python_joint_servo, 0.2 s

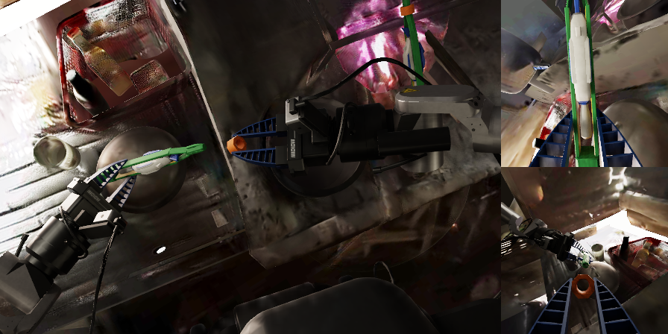R joints -80 -86 97 -122 -37 -22 -44, 365 -35 289, 29 92 -26, 92 -34 -17, 27. L joints -39 80 -77 -95 -138 35 -65, 426 190 151, 59 -77 -25, -67 -29 -68, 28. Camera 183 9 1001, 19 -7 -98, -32 -95 0
right.servo_j([-1.394, -1.509, 1.692, -2.124, -0.651, -0.382, -0.760])
right.gripper.move(0.027)
left.servo_j([-0.678, 1.394, -1.338, -1.663, -2.403, 0.609, -1.133])
left.gripper.move(0.028)

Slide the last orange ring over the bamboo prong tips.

right.servo_j([-1.277, -1.467, 1.617, -2.095, -0.741, -0.420, -0.898])
right.gripper.move(0.000)
left.gripper.move(0.000)
